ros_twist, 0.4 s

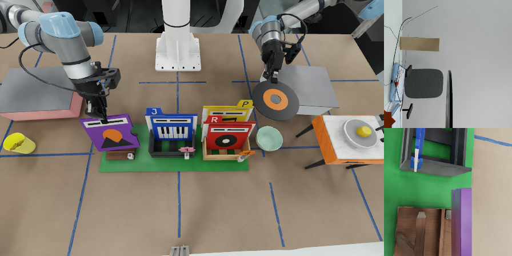R 543 -260 224, 41 7 -91, 91 4 41, 10. L 440 353 297, 98 -18 -1, 1 1 100, 4. Camera 853 14 801, -42 6 -91, 5 100 4

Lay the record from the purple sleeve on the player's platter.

right_twist: {linear: {x: 0.001, y: -0.002, z: -0.012}, angular: {x: -0.03, y: 0.08, z: -0.04}}
right_gripper: {position: 0.000}
left_twist: {linear: {x: 0.106, y: 0.253, z: -0.016}, angular: {x: 0.00, y: -0.01, z: 0.51}}
left_gripper: {position: 0.000}
